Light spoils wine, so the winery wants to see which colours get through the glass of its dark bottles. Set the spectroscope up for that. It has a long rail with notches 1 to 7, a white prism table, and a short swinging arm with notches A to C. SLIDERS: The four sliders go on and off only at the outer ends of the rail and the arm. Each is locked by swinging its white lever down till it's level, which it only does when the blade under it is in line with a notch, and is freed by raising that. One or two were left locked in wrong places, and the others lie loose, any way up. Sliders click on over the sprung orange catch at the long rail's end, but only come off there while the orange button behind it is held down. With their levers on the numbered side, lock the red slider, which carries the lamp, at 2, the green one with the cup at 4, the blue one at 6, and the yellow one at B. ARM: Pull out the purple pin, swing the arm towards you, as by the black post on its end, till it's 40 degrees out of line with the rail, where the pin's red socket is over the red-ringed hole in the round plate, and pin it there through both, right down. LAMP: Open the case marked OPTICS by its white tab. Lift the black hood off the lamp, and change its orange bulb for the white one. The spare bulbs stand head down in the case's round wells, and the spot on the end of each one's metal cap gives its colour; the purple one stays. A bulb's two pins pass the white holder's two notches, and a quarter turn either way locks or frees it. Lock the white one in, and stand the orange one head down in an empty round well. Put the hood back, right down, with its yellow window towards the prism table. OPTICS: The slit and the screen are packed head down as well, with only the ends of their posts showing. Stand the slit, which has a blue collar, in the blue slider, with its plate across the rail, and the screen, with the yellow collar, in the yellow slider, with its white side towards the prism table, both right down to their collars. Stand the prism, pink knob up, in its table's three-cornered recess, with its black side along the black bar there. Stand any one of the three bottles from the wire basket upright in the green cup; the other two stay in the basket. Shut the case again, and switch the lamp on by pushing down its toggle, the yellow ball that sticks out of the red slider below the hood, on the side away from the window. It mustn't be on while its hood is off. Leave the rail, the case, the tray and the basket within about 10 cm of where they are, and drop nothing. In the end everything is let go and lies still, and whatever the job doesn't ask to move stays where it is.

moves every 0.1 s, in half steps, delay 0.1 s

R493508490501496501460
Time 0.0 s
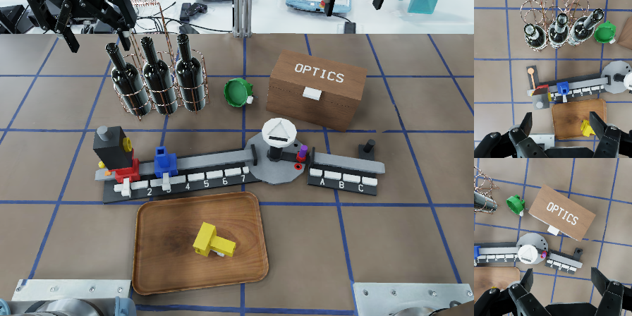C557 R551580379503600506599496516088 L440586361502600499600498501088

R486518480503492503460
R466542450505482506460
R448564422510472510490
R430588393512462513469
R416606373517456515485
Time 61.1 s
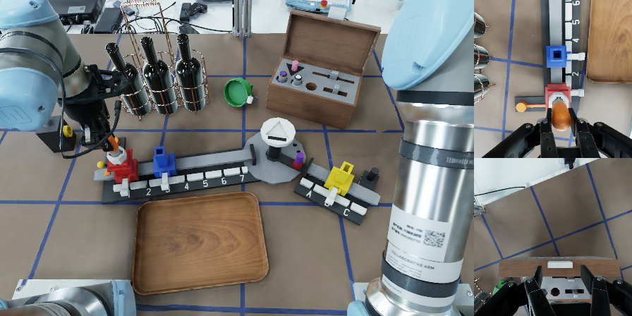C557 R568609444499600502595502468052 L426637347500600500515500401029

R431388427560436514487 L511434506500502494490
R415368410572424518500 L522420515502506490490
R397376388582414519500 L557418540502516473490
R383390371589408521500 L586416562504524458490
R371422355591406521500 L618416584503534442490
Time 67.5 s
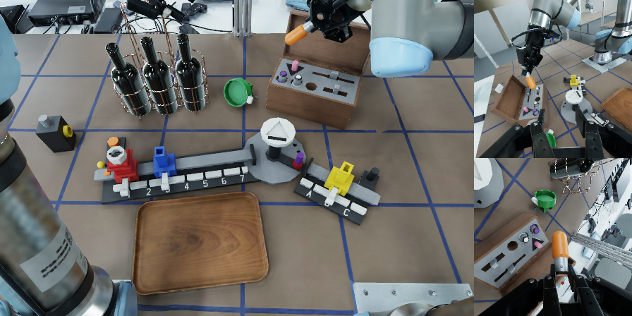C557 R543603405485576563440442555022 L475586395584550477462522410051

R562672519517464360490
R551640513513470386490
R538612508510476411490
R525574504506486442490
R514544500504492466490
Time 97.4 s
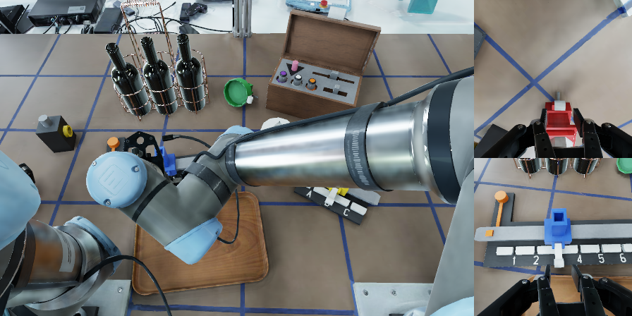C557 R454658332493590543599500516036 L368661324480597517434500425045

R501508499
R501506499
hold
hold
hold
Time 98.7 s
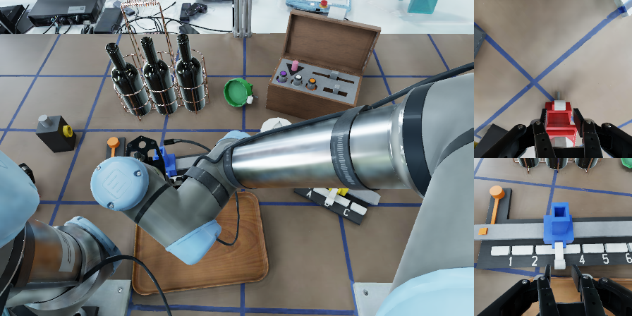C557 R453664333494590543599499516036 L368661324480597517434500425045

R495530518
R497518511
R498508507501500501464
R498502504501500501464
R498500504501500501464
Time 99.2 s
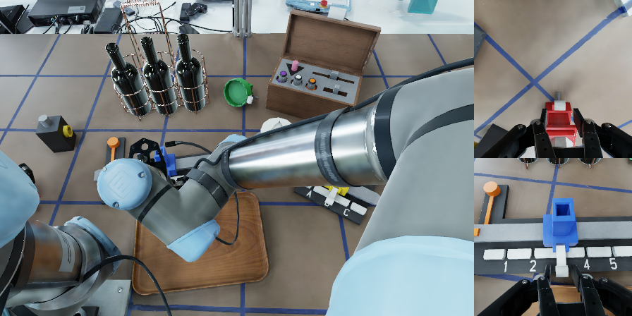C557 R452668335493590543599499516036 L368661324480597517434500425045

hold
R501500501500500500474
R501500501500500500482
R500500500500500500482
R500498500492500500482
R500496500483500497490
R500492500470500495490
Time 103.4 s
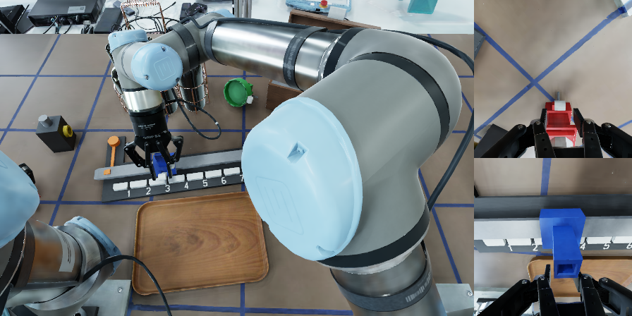C557 R452659338508587451599500516037 L368661324480597517434500425045

R486450593542500507510
R485462592548500507500
R485470583546500508500
R490480556534500507500
R493486534521500505500
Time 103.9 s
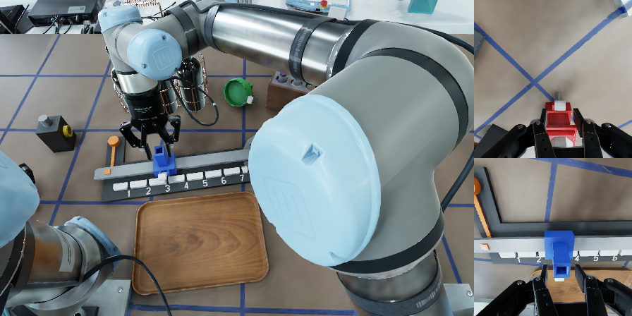C557 R450653350506594467599500516046 L368661324480597517434500425045

R497490517511500503500
R498492507
R499492501
R499492501
R499494499
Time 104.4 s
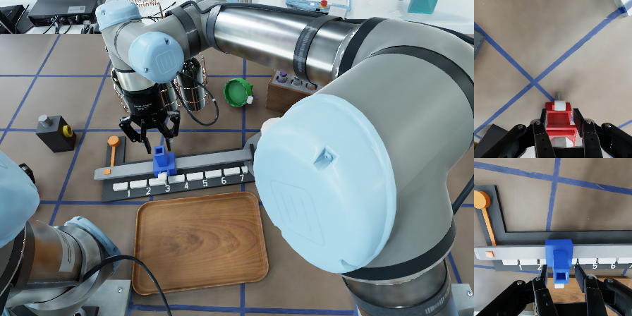C557 R450652354504596474599500516046 L368661324480597517434500425045

R499496499
hold
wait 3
R501512499
R502524496
R502544493500502500500
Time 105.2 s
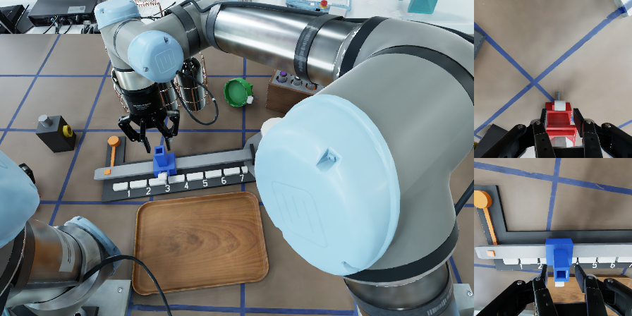C557 R449652353504597474599500516046 L368661324480597517434500425045

R502564487
R502568487
R503566486
R502548490499500499485
R502534493499500499485
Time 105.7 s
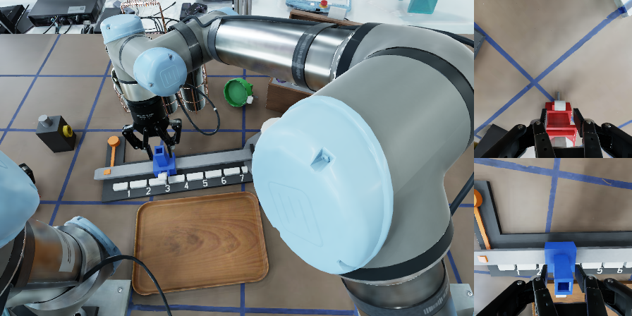C557 R450660352504597474599500516046 L368661324480597517434500425045

R509522497499500499485
R517514500
R542510504500500500493
R568508510
R594502515
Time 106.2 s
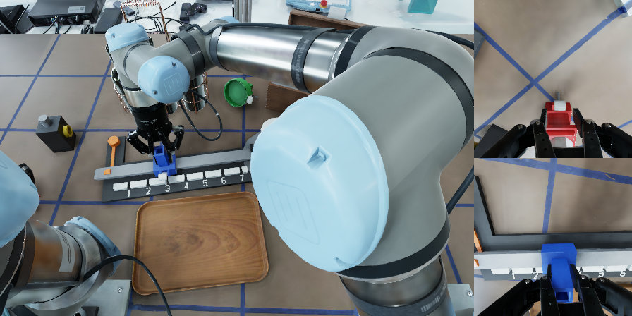C557 R452662352504596474599500516031 L368661324480597517434500425045

R617502519
R632502521
R639502522
R638502521
R635502521
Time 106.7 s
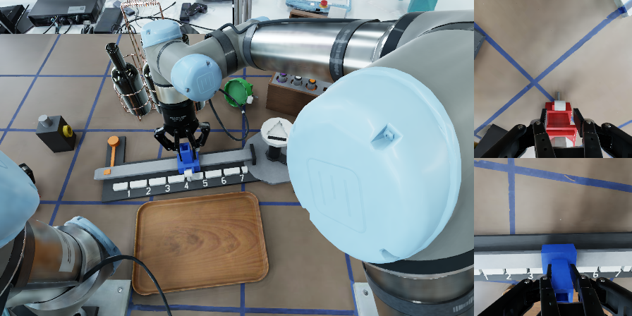C557 R470662355504597474599500516031 L368661324480597517434500425045

R611502516
R590502514
R568502510
R552502509
R535502505
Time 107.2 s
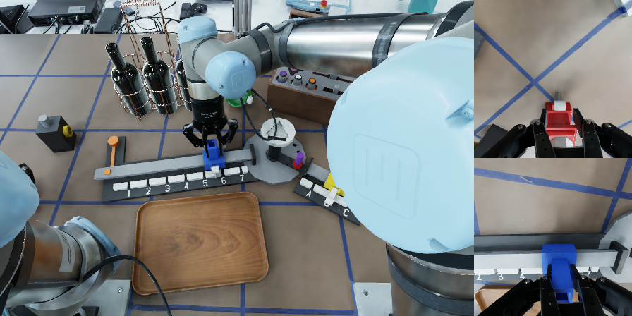C557 R485662357504597474599500516031 L368661324480597517434500425045

R523502503
R513500502
R507500502
R504502502
hold
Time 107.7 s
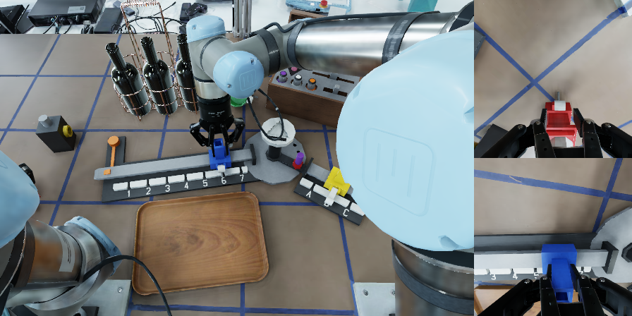C557 R487662357504597474599500516031 L368661324480597517434500425045

hold
hold
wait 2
R499490501500500500515
R498480504500500500515
R497454511500500500515
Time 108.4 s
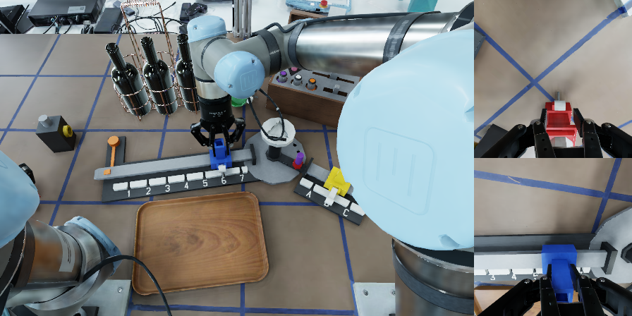C557 R488662357504596474599500516031 L368661324480597517434500425045

R495430518500500500515
R495396524501500499461
R494370525501500499460
R497370506508500500460
R500378483516500502460
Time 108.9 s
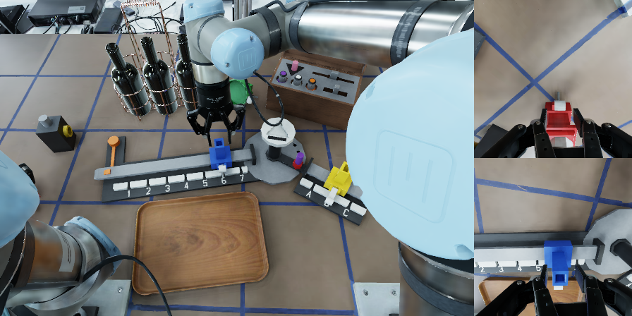C557 R487649360504597475599500516036 L368661324480597517434500425045

R504410444528502504465
R508440410539502507481
R510486403542502507494
R510520405539500507494
R508566429530500505500
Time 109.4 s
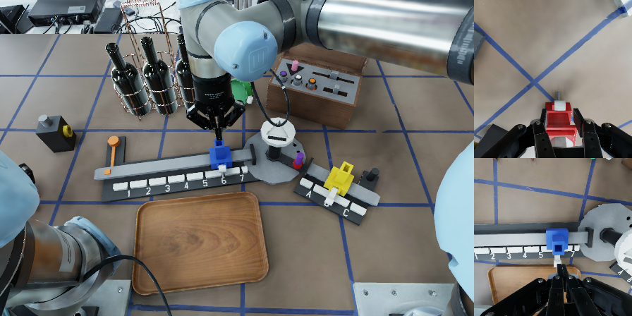C557 R488639352502599489599499515002 L368661324480597517434500425045

R506600451520500503500
R504602472513500502500
R502596484507500502500
R502570490
R500546494
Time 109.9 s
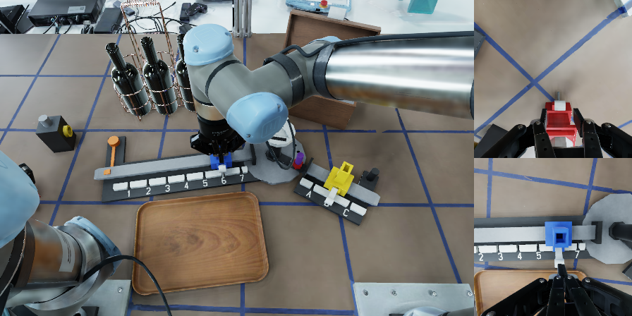C557 R489652345500600500599500515000 L368661324480597517434500425045

R502530490
R502522484
R502520479
R502520473
R504524472
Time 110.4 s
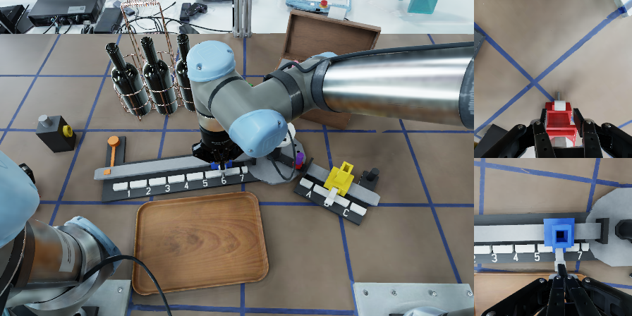C557 R489657343500600500599500515000 L368661324480597517434500425045

R502528473
R503532477
R502538482
R502534487
R500532492
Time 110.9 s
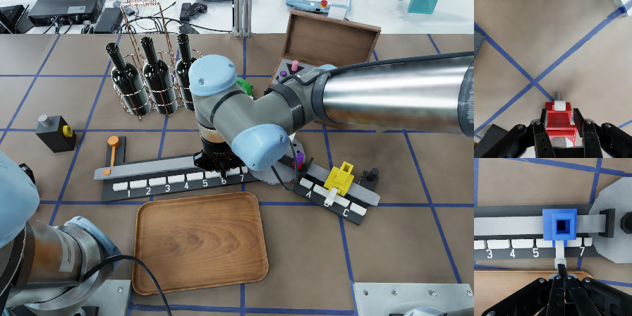C557 R490661340500600500599500515000 L368661324480597517434500425045

R500522494
R499514496
R500510497
R500506497
R500504497
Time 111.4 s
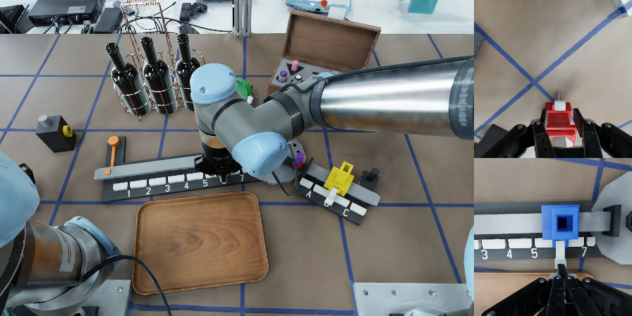C557 R490664339500600500599500515000 L368661324480597517434500425045

hold
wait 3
R500484500
R500470500
R501436507500496500540
R501404516501490501540
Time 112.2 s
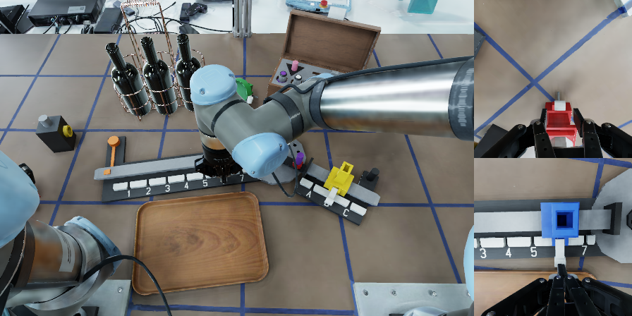C557 R490662338501600500599499515000 L368661324480597517434500425045

R506396553501460504540
R513396587501434507540
R520408629503398511540
R526418662502374514540
R533436686504356516532
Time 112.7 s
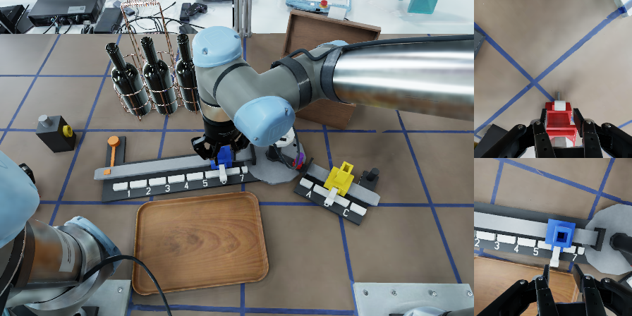C557 R491648350497600500589503545041 L368661324480597517434500425045

R535454701504346516532
R539470711504340516526
R540482720504334518512
R542492728504328518500
R546498735504322518500
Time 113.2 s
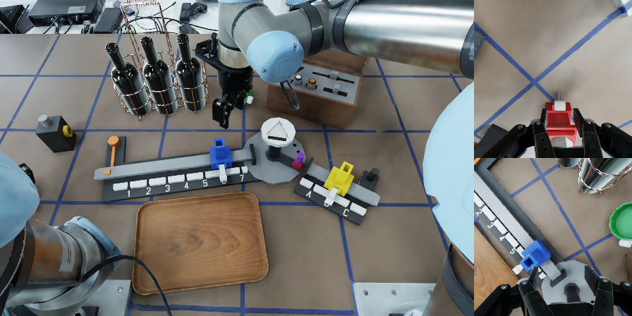C557 R496643377491600496536507593073 L368661324480597517434500425045

R545516738502318520500
R547532742504312521500
R547552733504316521500
R546566723502320520500
R540566691502344517500
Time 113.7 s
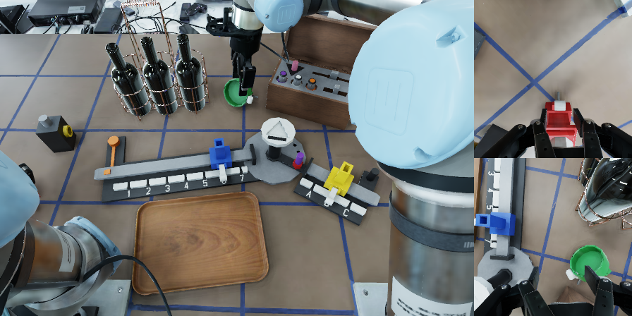C557 R501646405489599489461506592073 L368661324480597517434500425045

R535562657502370514500
R526548613503406511500
R519532570501442507500
R510516537501468504500
R507508519500484503500
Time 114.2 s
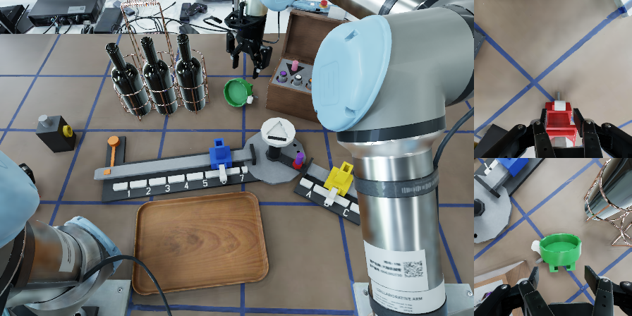C557 R505653424490598484419502559073 L368661324480597517434500425045

R504502510501492501500
R503500506
R501498504
hold
hold
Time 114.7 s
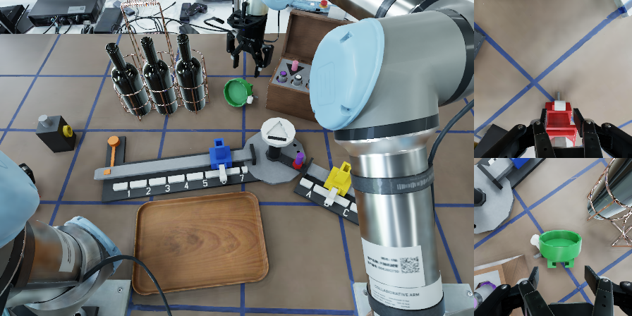C557 R505653425490598484417501556073 L368661324480597517434500425045

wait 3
R497514497
R497528494
R493552490
R490572487
R490574487
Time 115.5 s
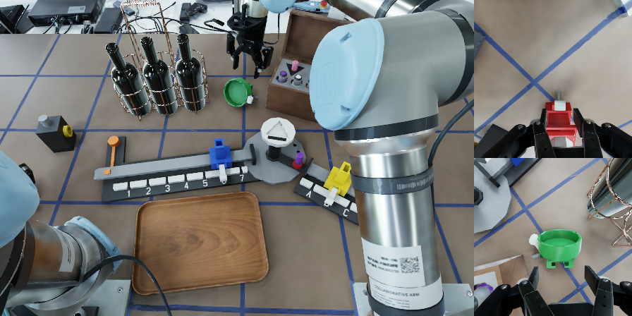C557 R505657425490598485417500556073 L368661324480597517434500425045

R492566488
R495548491
R496532493
R499518496500500500460
R499510496500500500460
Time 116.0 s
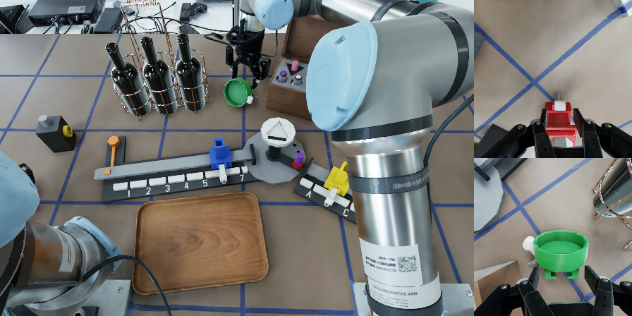C557 R504664424490598485417500556073 L368661324480597517434500425045

R500506497500500500460
R500504497
R499502499500500500460
R499500499500500500460
R499500499500500500460
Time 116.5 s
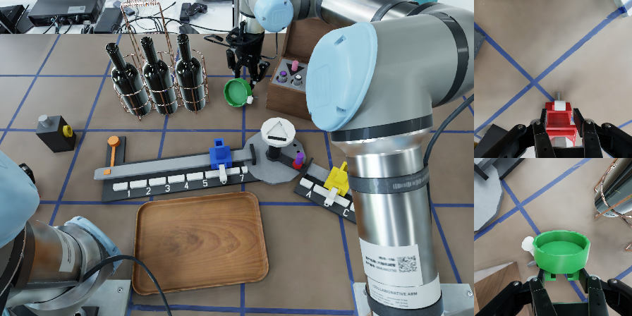C557 R504665424490598485418500557053 L368661324480597517434500425045

R499492499499500501460 L506486500497502500484
R499482499 L511472500496504498484
R499460499 L535438514480514497484
R500440500 L559410527466526496490
R499412499 L586382548455538490494
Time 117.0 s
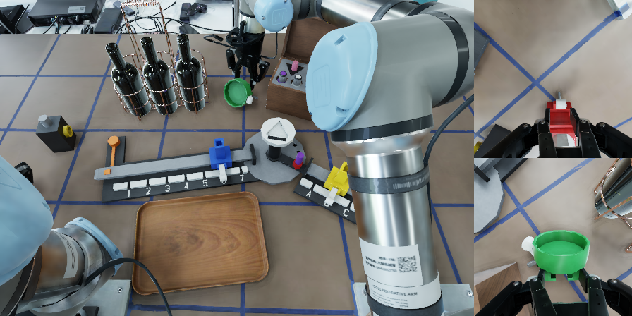C557 R504664423490598484418501557053 L370658324482597515433498426032

R499392493501502501490 L606362565448548486500
R494378459496510507490 L613352591460550472500
R489368428491520511490 L617352609473550460500
R483362389485528517490 L615356631490546446500
R480360359478536521490 L613360643502544435500
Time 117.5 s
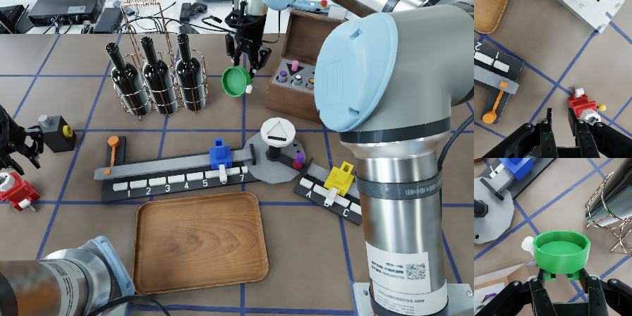C557 R503647418486597482420500561053 L386637337496600496416495447029

R466362342475542523490 L612364653511540427500
R455368330474544525490 L609364659515538423500
R420394334472546526490 L599374651516534427500
R387422340472546526490 L592384641516532433500
R357448349474546528490 L583422614514526445500
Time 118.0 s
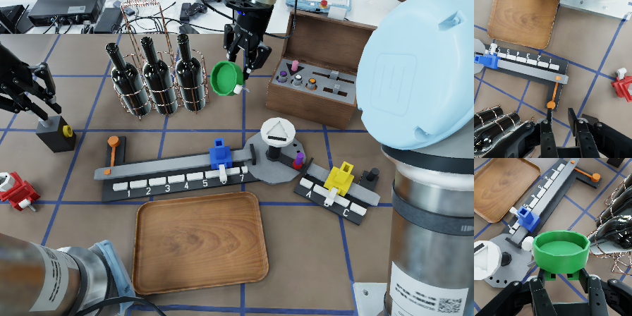C557 R495629394469592475436500577053 L402617360533594499411531465029

R336468358474546528490 L577460590511520456500
R320480373474546528490 L565496560508514471500
R309486386474546528490 L554524537505508482500
R297490422471546527490 L536526521502504490500
R289490457471546527490 L522522512
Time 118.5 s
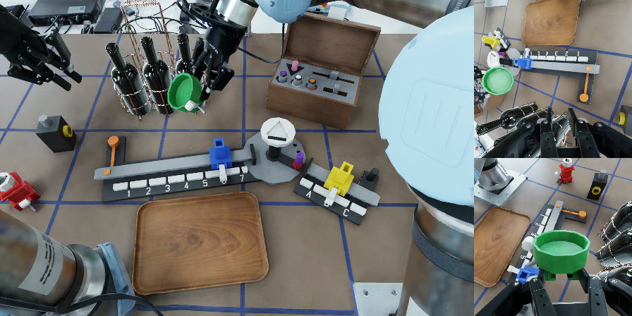C557 R469626375451583473456503590053 L412613371549587500416548474029

R292492490472544526490 L513516505
R299496511474540525490 L507510502
R334494519480532519490 L503506500
R368494520484526515490
R413496516490516510490
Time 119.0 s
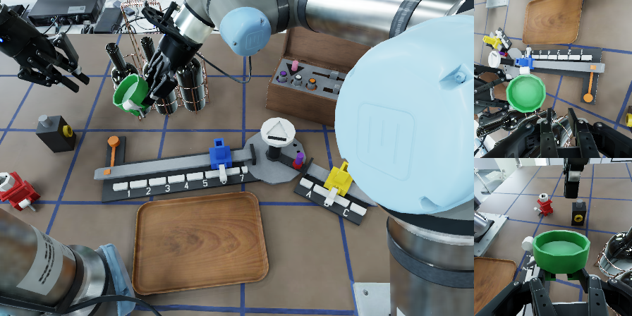C557 R441625374436572475475511596053 L414615371550586500416549475029

R447496511494510508490
R471496508497506506490
R484496504
R491496503
R496496501
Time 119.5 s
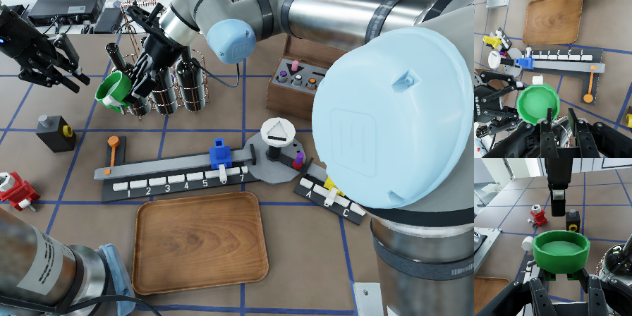C557 R434625375432569476479513597053 L414616371550586500416549475029

hold
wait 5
L507510504501502501500
L514524506500504503500
L527544508
L538566505
